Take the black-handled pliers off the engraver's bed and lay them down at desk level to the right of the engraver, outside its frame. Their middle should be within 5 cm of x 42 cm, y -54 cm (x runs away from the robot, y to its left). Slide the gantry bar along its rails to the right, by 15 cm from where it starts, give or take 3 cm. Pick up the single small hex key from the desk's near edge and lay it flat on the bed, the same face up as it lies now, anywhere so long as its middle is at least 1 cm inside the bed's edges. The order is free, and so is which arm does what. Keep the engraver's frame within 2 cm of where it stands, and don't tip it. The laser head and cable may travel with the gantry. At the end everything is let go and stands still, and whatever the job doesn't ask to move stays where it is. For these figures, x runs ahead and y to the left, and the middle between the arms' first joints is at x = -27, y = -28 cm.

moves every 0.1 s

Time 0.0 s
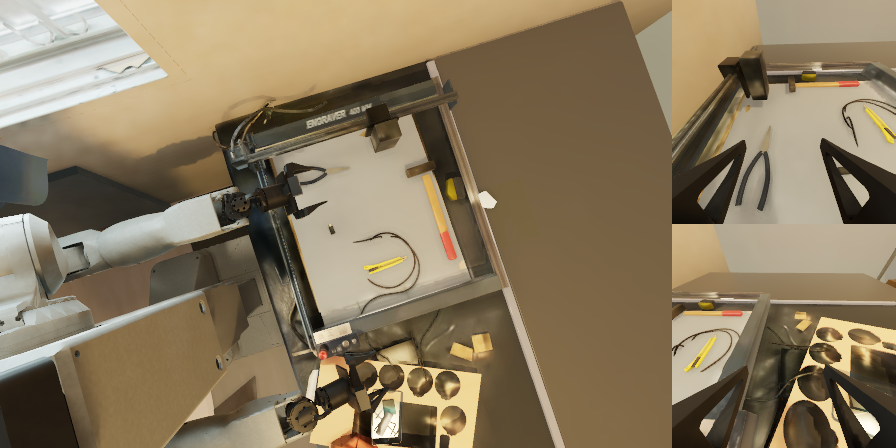C586 R527736173588536531533501406089e374725127 L489739290588538530531503405089e339725235

L500500498e500500499
R500502502 L499500494501503500500e498499498
R500502502 L499499487502507501500e496498497
R500502501 L499498480502511501500e496497494
L498497474502513501500e494496492
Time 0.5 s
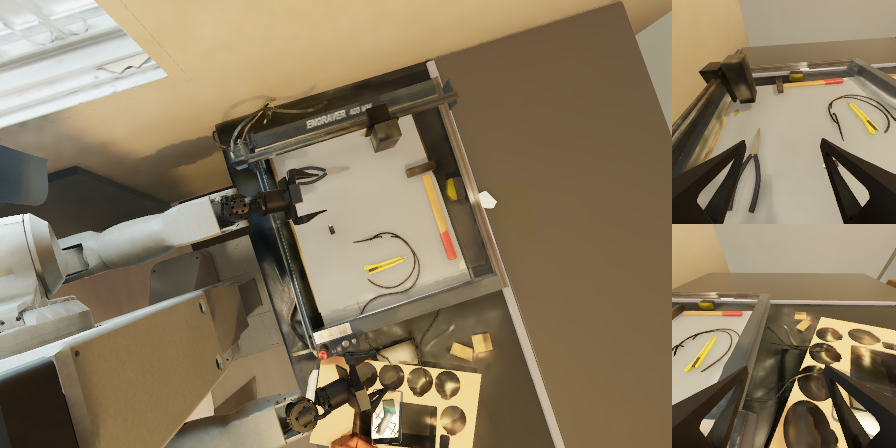C586 R527736173588536531533501406089e374725127 L490738283591538519519505402090e339724233

L496498469503515501500e493495489
L493498465504517502500e492494488
L489500460503519503500e491493486
L486502458503519504500e491493486
L482505458503520506500e491492485
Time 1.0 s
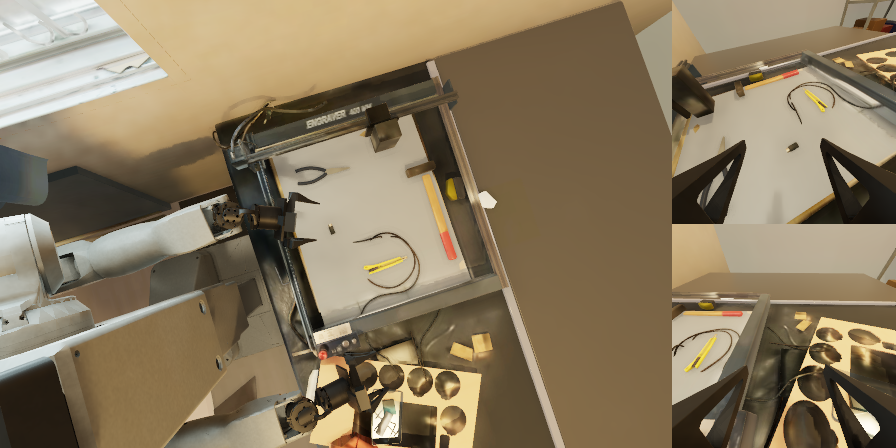C586 R527736173588536531533501406089e374725127 L486738263590542491485510402090e336722228

L478507458503521507500e492492485
L474507461503520508500e491492485
L470509463503519509500e491491485
L468510466503519510500e492491485
L467510469502518511500e493492486
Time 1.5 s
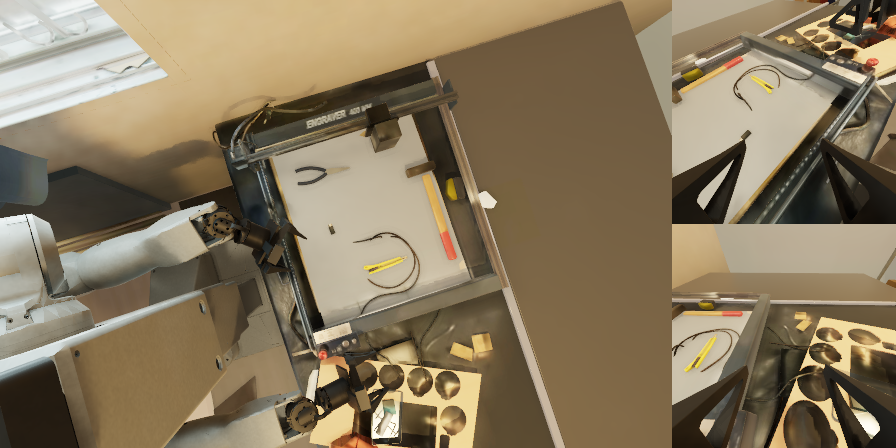C586 R527736173588536531533501406089e374725127 L472741243574556462450508414090e333719221

L468509474502515510500e493492488
L469507479502513509500e493492489
L470507482501512509500e494493490
L475506487501510508500e496495492
L481505492501507506500e497496495
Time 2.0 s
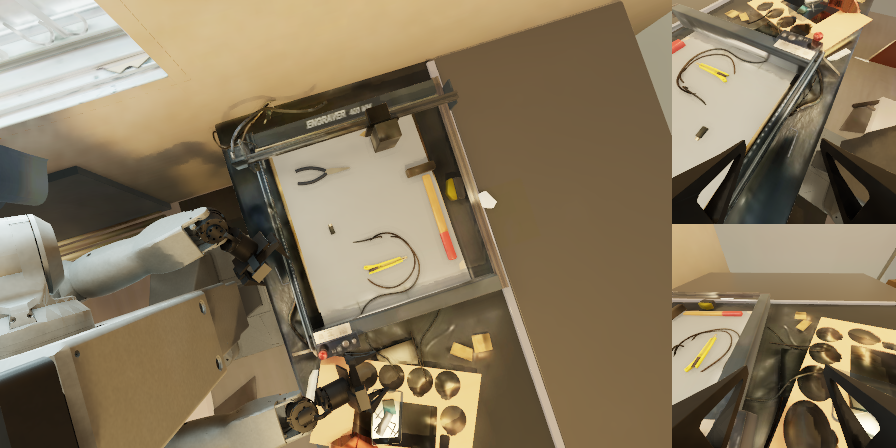C586 R527736173588536531533501406089e374725127 L459744233555566449432501427090e331716216

L488503496501503504500e497497497
L494502499e497498499
L497502501
L497502501
L497502500
L497502501
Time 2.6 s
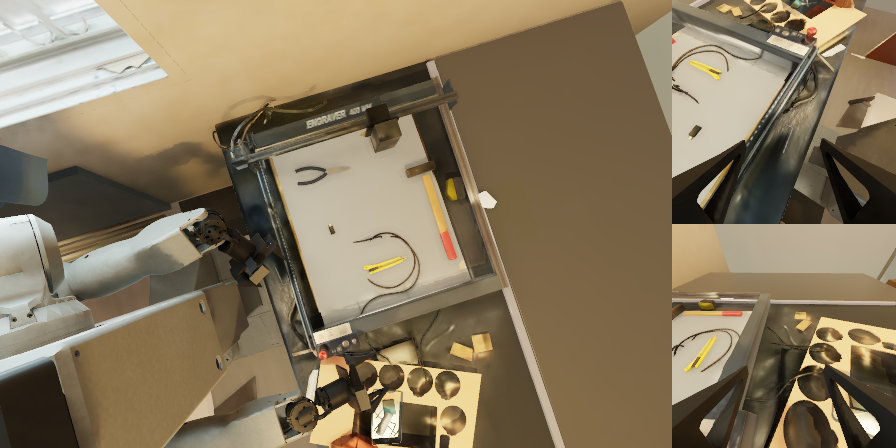C586 R527736173588536531533501406089e374725127 L457745232553567448430500428090e330715215

L498502501
hold
hold
L499514499501501500460
L498524497501501500460
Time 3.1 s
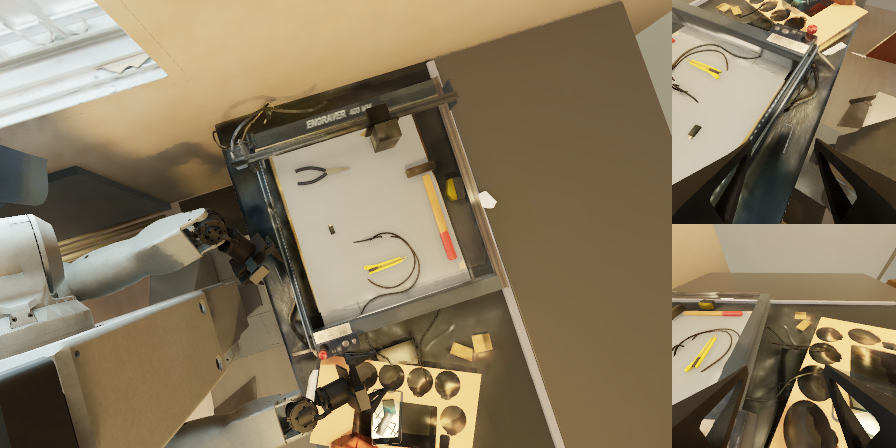C586 R527736173588536531533501406089e374725127 L457747233553568449430501428065e330715216

L497529497500500501460e486498522
L497524496499500501466e485499528
L496520499500501501482
L497518503501501501495
L500512500e496500513
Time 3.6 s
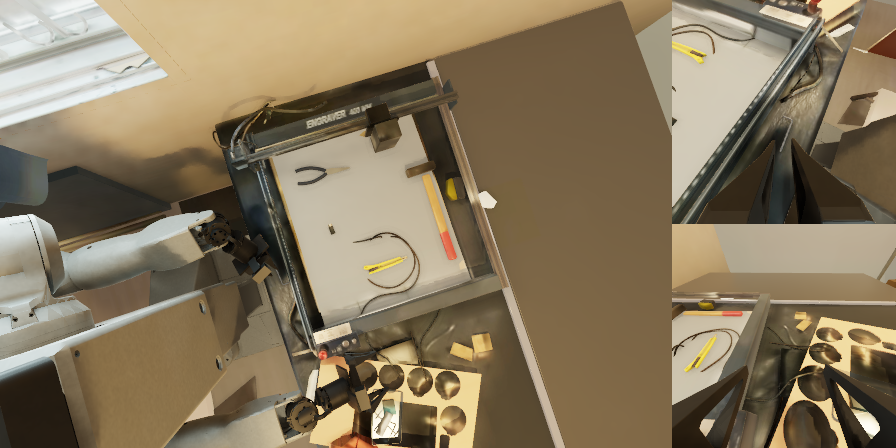C586 R527736173588536531533501406089e374725127 L456757232553568449430500428020e326715223

L501509499e495500515
L499508500
L499509502
L501508501
L501508500e498500509
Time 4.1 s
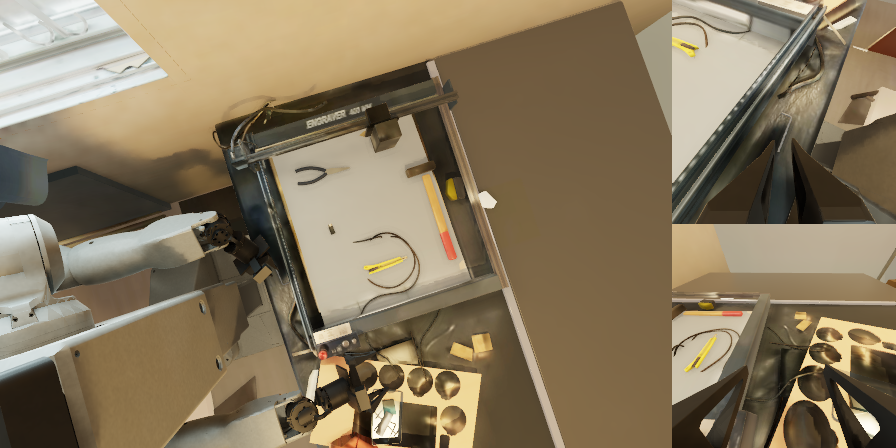C586 R527736173588536531533501406089e374725127 L456761232552568449430500429020e324715226

L501505500e497500509
L500502500
hold
hold
hold
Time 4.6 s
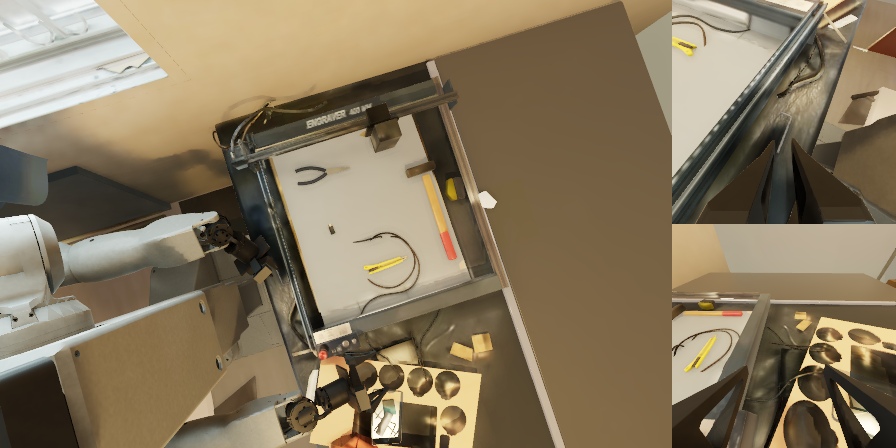C586 R527736173588536531533501406089e374725127 L456762231552568448429500429020e324715228

L502503500500500500481
L502506500500500500481
L502506500500500500493
L501505500
L501504500
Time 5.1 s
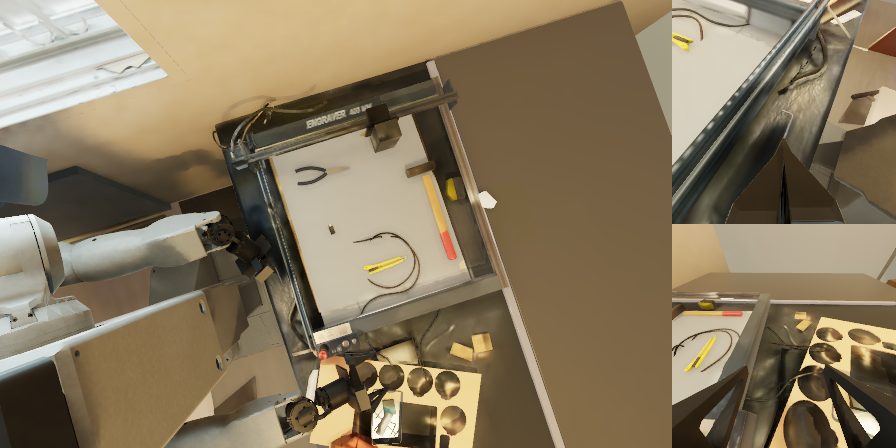C586 R527736173588536531533501406089e374725127 L456764232552568448430500429000e324715229

L501504500e498500506
L501504500e498500507
L500504499
L500505500
L500505500
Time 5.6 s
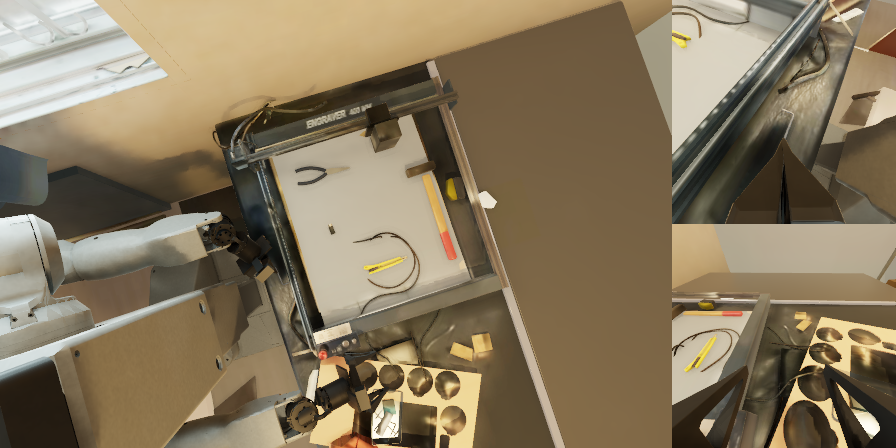C586 R527736173588536531533501406089e374725127 L456765231552568448430500429000e324715230

L500506500
L500507500
L500500500
L500500500500500500500
hold
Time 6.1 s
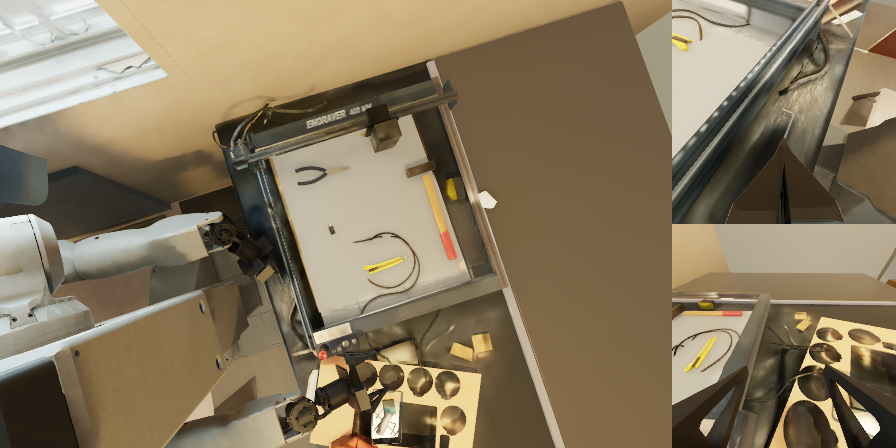C586 R527736173588536531533501406089e374725127 L457765231553567448430500429000e324716230

hold
L499503500
L499505500
L494504498
L489504497
L484503496
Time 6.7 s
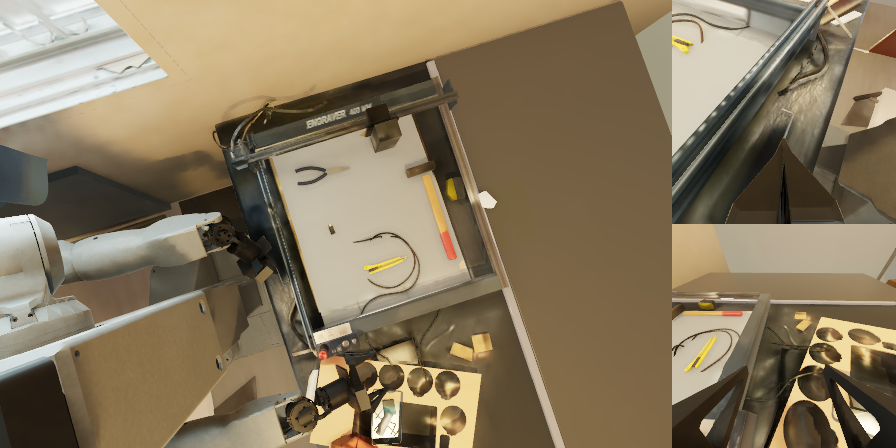C586 R527736173588536531533501406089e374725127 L456766231554566448430501429000e323715229

L479503494
L482502495
L488501496
L493494498
L496487499
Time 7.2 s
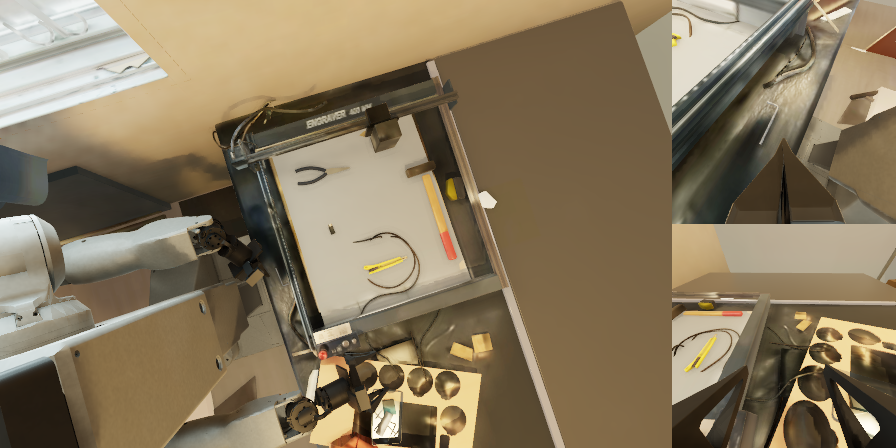C586 R527736173588536531533501406089e374725127 L450765229553567447429500429000e319711229

L500489498504503504520e500503513
L505492498507504506520e507509521
L508495498509506506516
L511494501509506505500
L510495500509506506500
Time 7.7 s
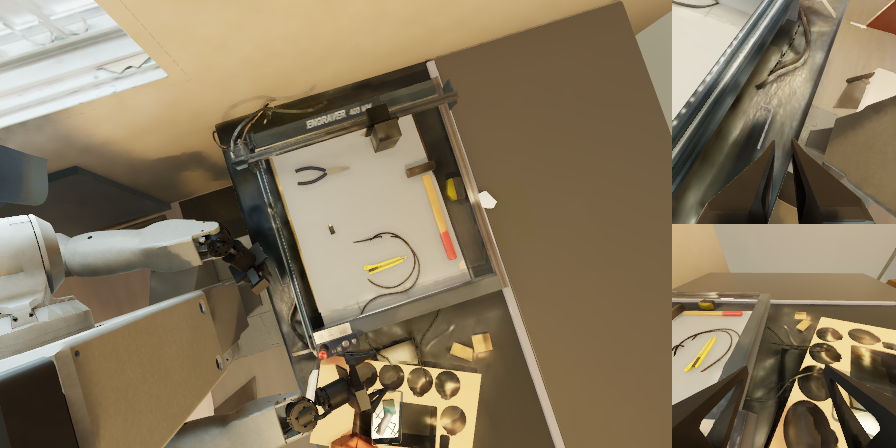C586 R527736173588536531533501406089e374725127 L451764227539579453424499435020e322715236

L510496499509505506500
L508496501505503503500
L505496502
L502498502
hold
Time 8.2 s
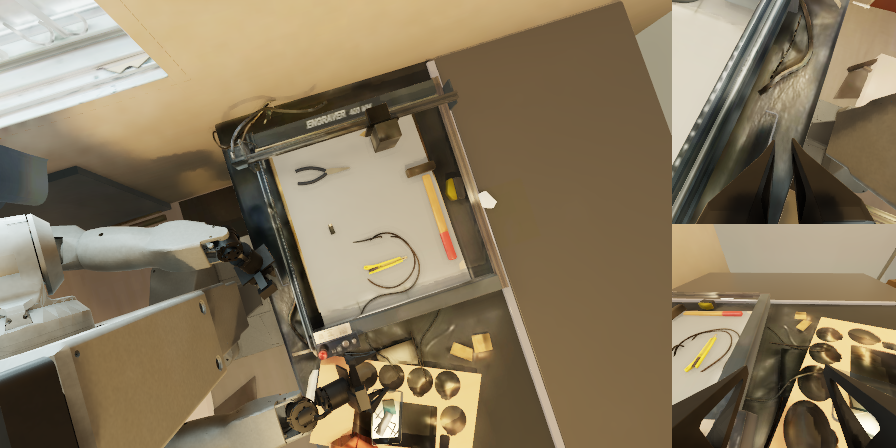C586 R527736173588536531533501406089e374725127 L454763227535583456422500438020e327718241

hold
hold
L502500498501498500526
L504501497502496501526
L505502495502496501515
L506502494501496501500
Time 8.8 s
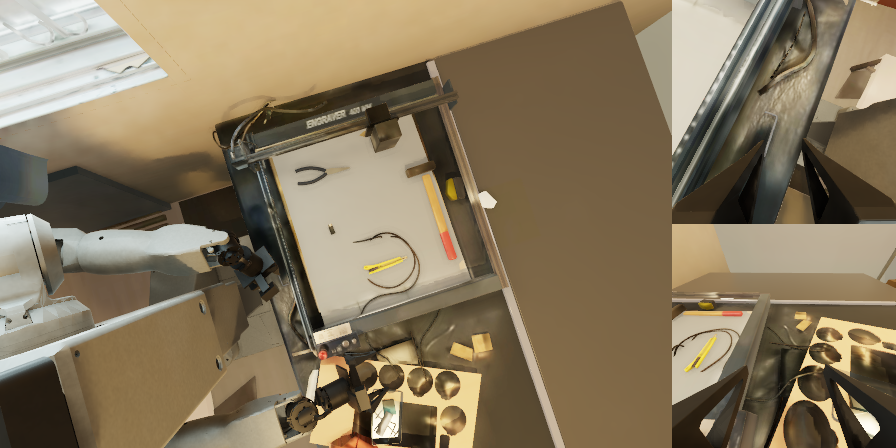C586 R527736173588536531533501406089e374725127 L454764226535584459424500435045e327718240

L507503495501495501500
L507502496502495501500
L505503498
L504504499e504501488
L502505501e503500488
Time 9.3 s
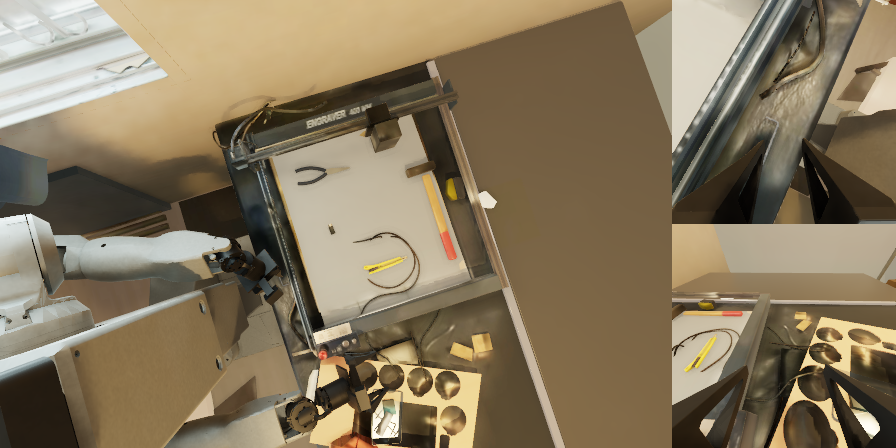C586 R527736173588536531533501406089e374725127 L456765225536586463428500431045e328719236

L502505500
L501505499
L501506500
L501505500
L501505500
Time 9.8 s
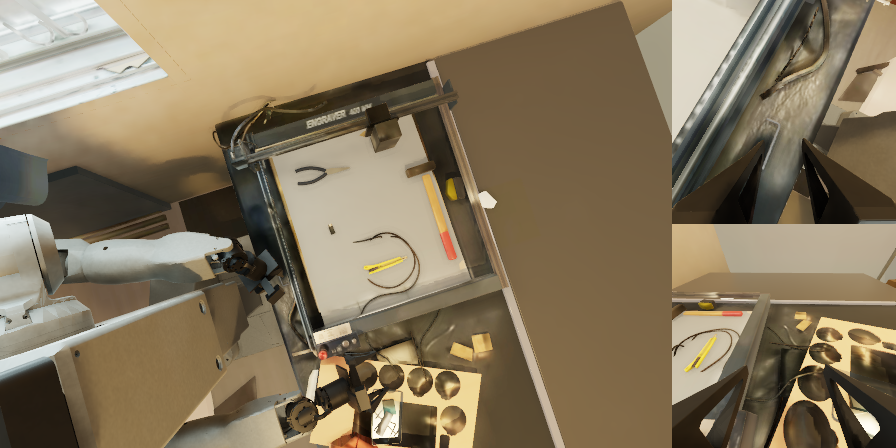C586 R527736173588536531533501406089e374725127 L456766225536586463428500431045e329719233

L501505500
L501507500
L500508501
L500500500
hold
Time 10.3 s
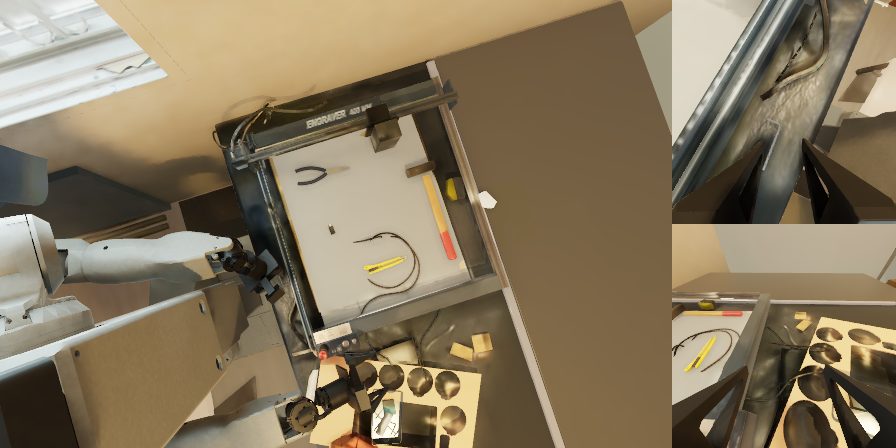C586 R527736173588536531533501406089e374725127 L456766225536585462428500431045e329719233

hold
hold
L500501501500500500460
L500501501500500500460
L500501499499500500470
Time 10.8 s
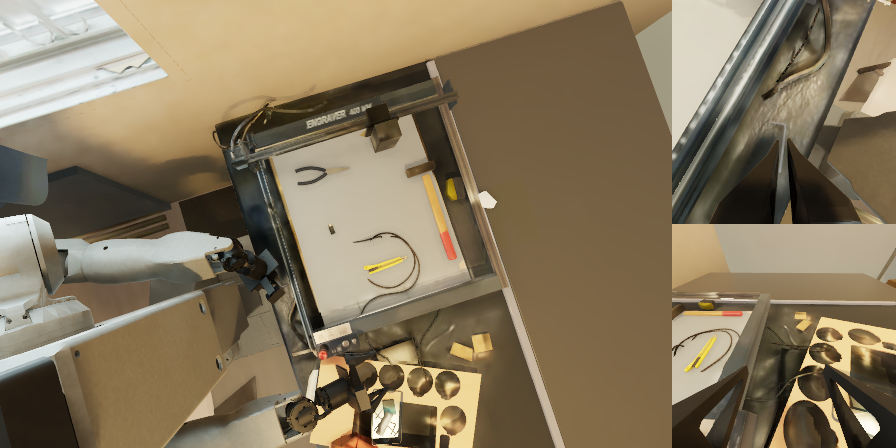C586 R527736173588536531533501406089e374725127 L457766225537585463428501431006e329719233

L500501499499500500491
hold
hold
hold
L499495500
L499489500
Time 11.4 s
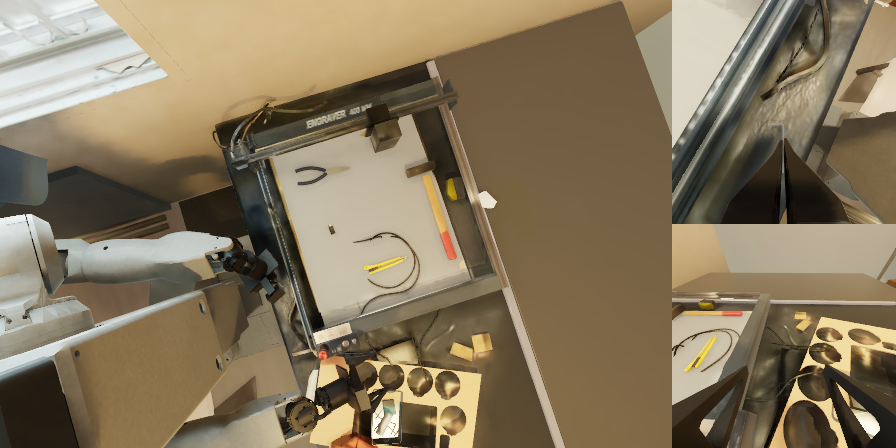C586 R527736173588536531533501406089e374725127 L456766224536585462428500431002e329719233

L500473500498500497499
L502460501496500494499
L502450501494500493499
L502448501494500493499
L502466500497500495499e499498492
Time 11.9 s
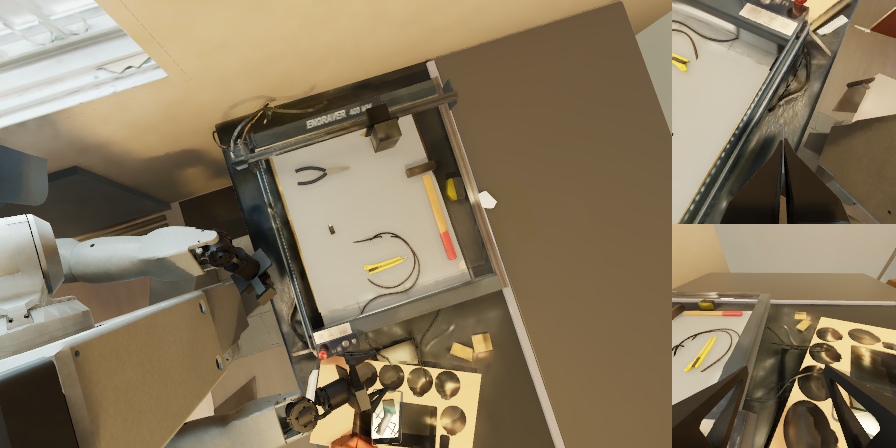C586 R527736173588536531533501406089e374725127 L456748224542579455427500431002e327718233

L501487500e500499493
hold
L501498500
L501497501
L501497501
L501498500
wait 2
L513498504
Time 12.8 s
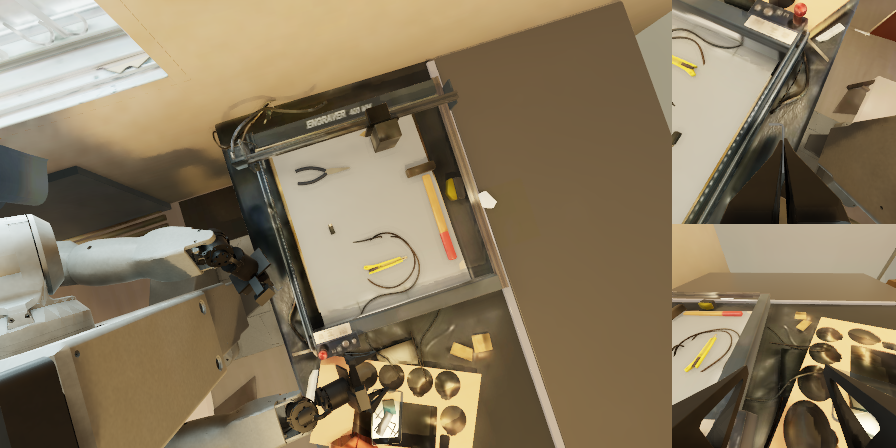C586 R527736173588536531533501406089e374725127 L456746224543578455428499431002e328718231

L525498508501500501499
L536496512
L541496514e547525505
L537497512501500500499e544520501
L538498511501499501499
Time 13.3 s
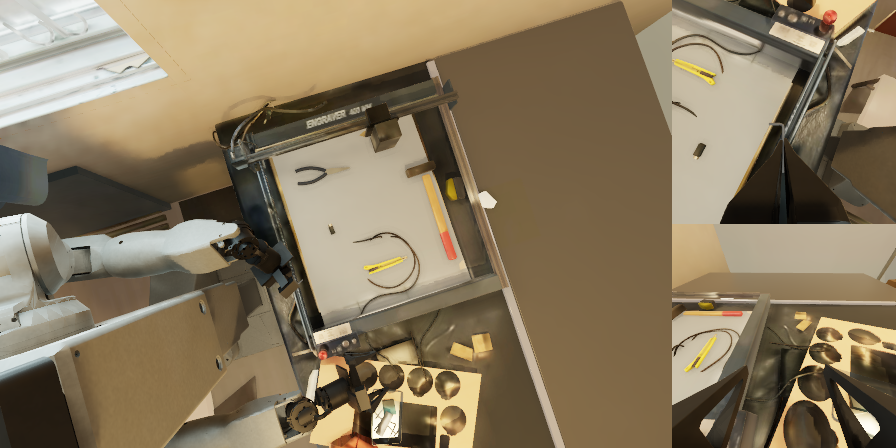C586 R527736173588536531533501406089e374725127 L471746229541580456427499432002e345727235

L539497511
L538497511501499500499
L537501512502499500499
L537505512502500501499
L534506510
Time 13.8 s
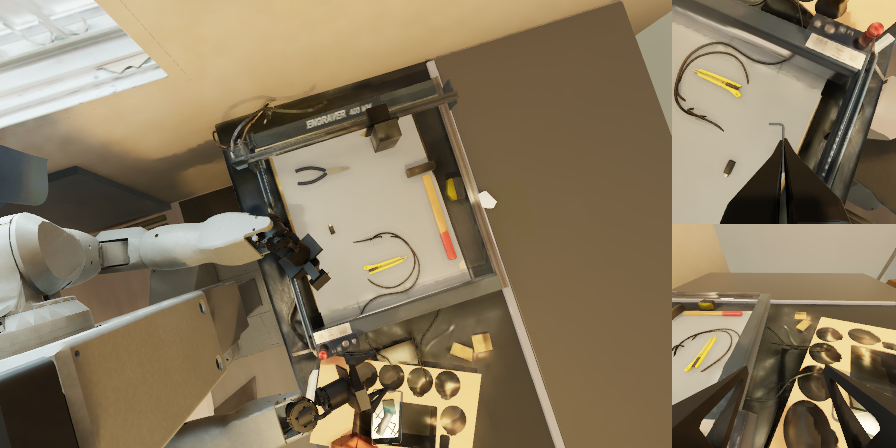C586 R527736173588536531533501406089e374725127 L488747234540581457427500431002e363733240

L527515508502500502499
L519527506503499503499
L509523502502500503499e509501495
L504524500502500503499
L505529499502500502499
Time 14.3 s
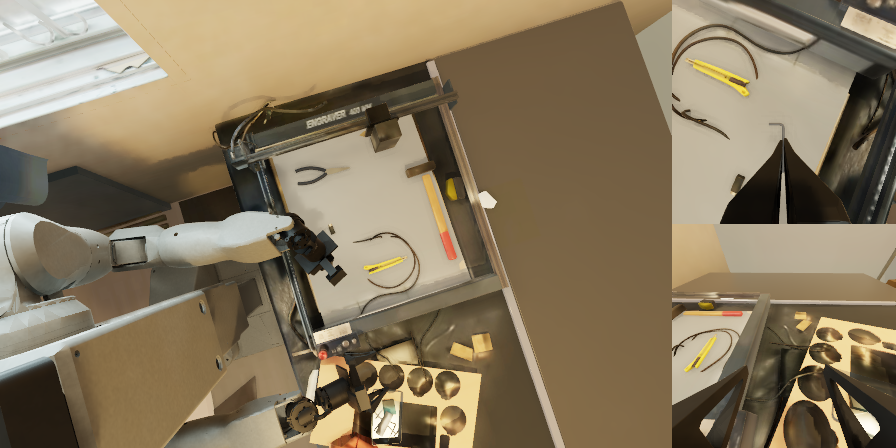C586 R527736173588536531533501406089e374725127 L495757237537585462428500431002e371734241

L503524500
L500516499
L500508499
L501507499
L500506498
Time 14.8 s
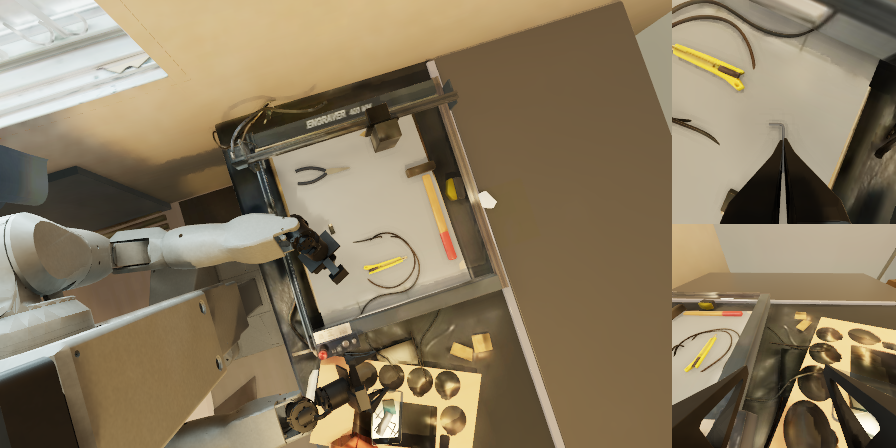C586 R527736173588536531533501406089e374725127 L496764237536585463428501431002e371734239

L500503499500500500517
L499501499500500500517
L499501499500500500514
hold
hold
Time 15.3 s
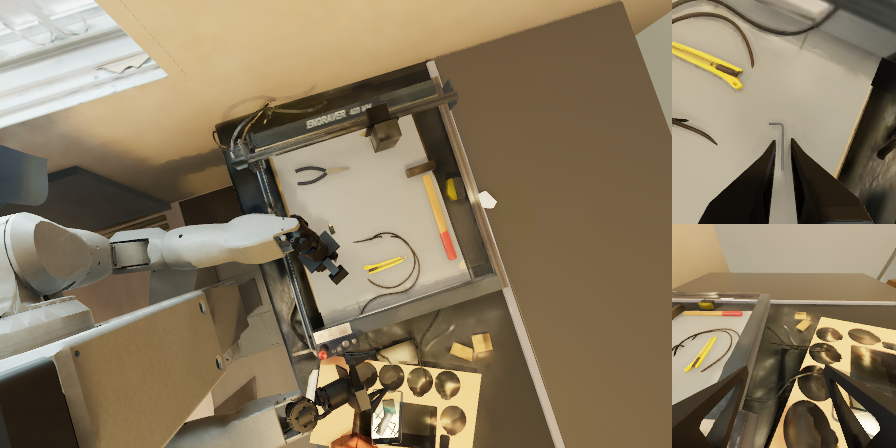C586 R527736173588536531533501406089e374725127 L496765237536585463428501431018e371734239

hold
hold
L500493500500500500512
L501487500500500500512
L501478500498500499537
L501472500497500497531
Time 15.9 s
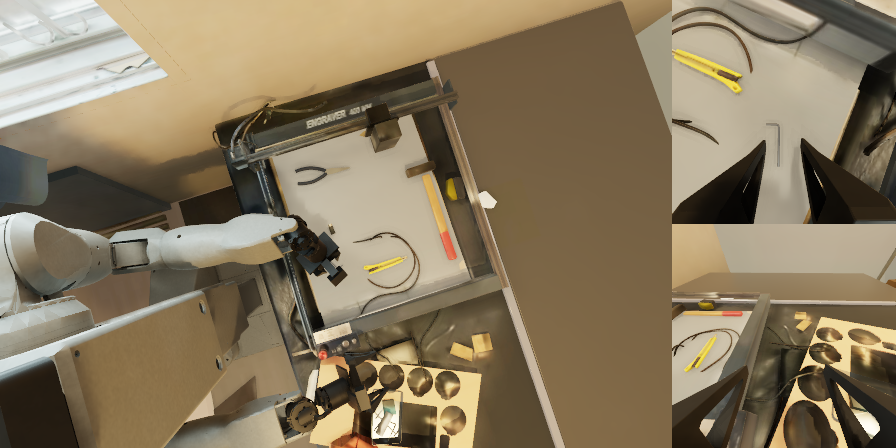C586 R527736173588536531533501406089e374725127 L495760236536584461427499432050e371734239

L502468501497499496533
L502468502497499496517
L502480501498500498509
L502492501
L501498501
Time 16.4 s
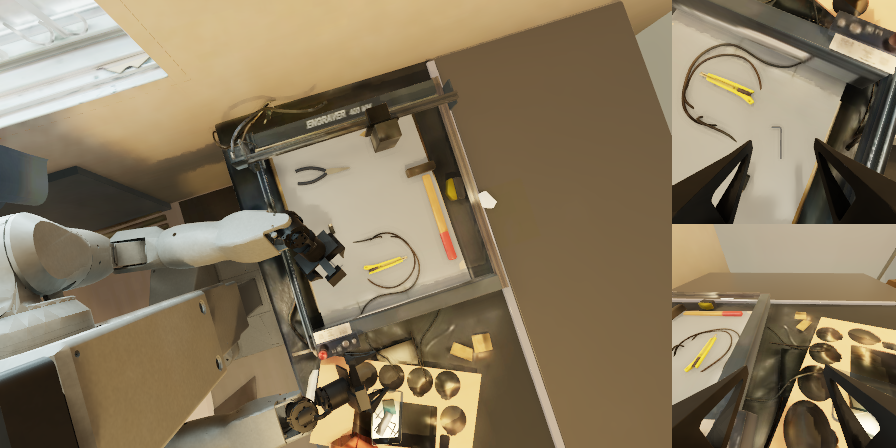C586 R527736173588536531533501406089e374725127 L496750236540581458427500432074e371734240

hold
hold
hold
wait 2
L501499501500499499500e500500500
L503499503499498498500e499500500
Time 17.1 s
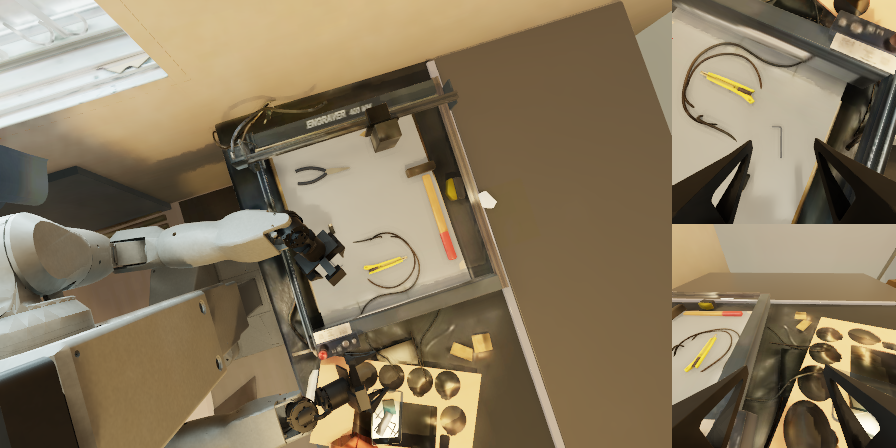C586 R527736173588536531533501406089e374725127 L496750236541581458428500431074e371734240

L506499506499495497500e496500500
L508499510499493495500e494499501
L509498514498491493500e491499501
L508499517497489493500e489498501
L507499521498487493500e487498501
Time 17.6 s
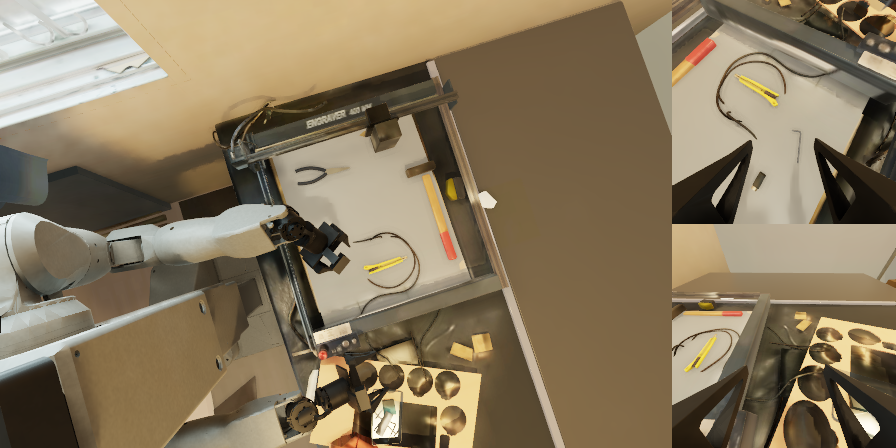C586 R527736173588536531533501406089e374725127 L502748243556574463440506420074e369734241

L507498524498485493500e486498502
L506497528497483492500e485497502
L503498532497482493500e484497502
L499500535498481494500e484497502
L497500538498480495500e484497502
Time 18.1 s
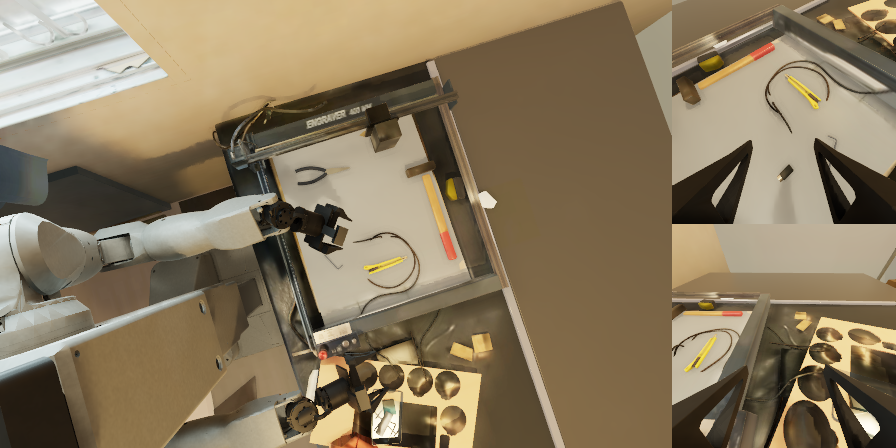C586 R527736173588536531533501406089e374725127 L505746259574564481469508405074e362733242

L493501540498480496500e484496502
L490503542498479497500e484496503
L486505541498479499500e484496502
L482507538498481500500e485496502
L480507538499481501500e485496502
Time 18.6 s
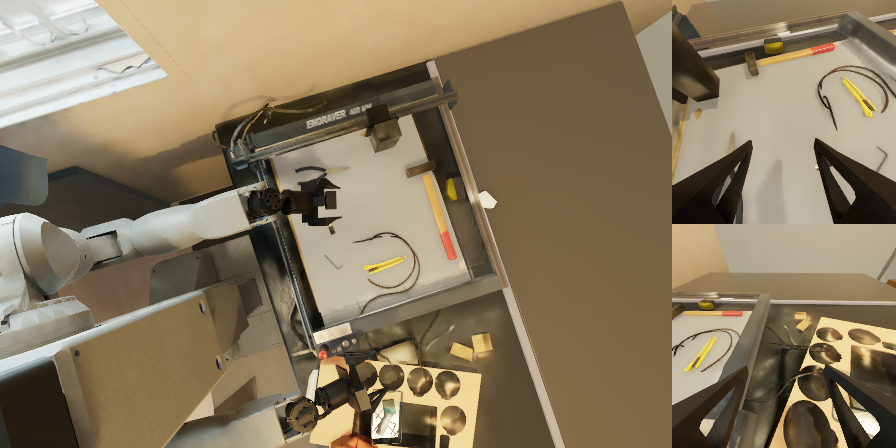C586 R527736173588536531533501406089e374725127 L500748281579561508506505400074e355731243

L478508535499482502500e486496502
L478508531499484502500e487496502
L479507527499486502500e488496502
L480507522499489503500e490497501
L483506518499491503500e492497501
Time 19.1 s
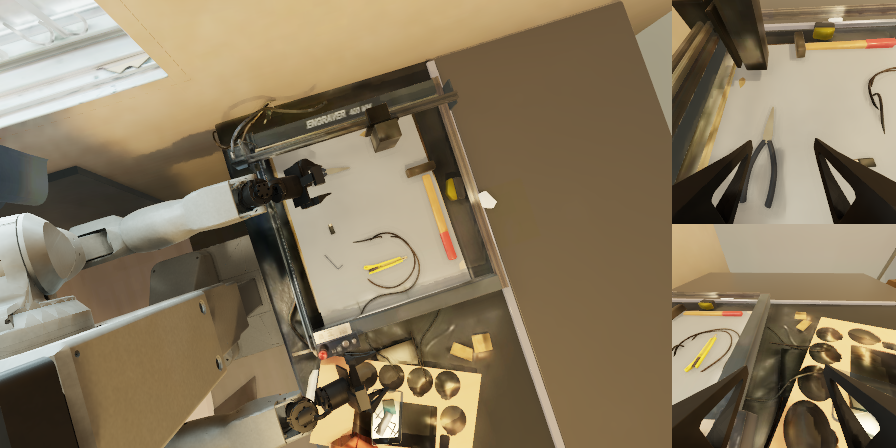C586 R527736173588536531533501406089e374725127 L490751295572565527531504405074e350730244

L487504513500493502500e494498500
L492503507500496501500e495498500
L495501502e497499500
L498500501
hold
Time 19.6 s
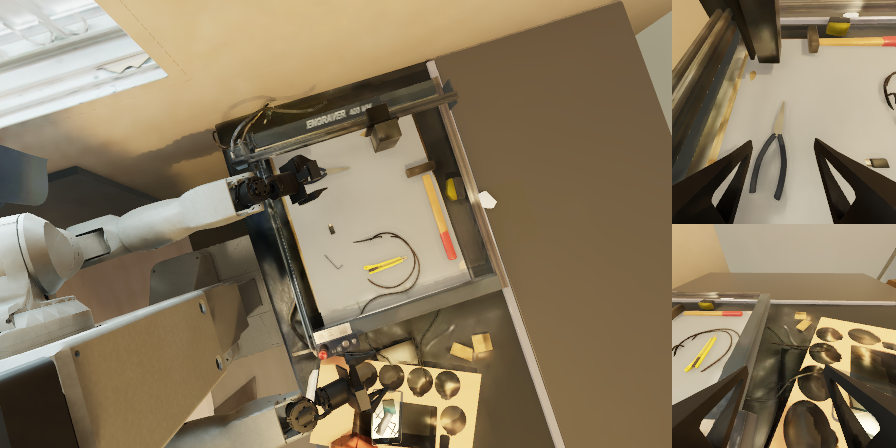C586 R527736173588536531533501406089e374725127 L488752298569566530536505407074e349729244

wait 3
L495511505499499502492
L491521511498498503492
L492525511498499504500
L494525508499500504500
L499518503
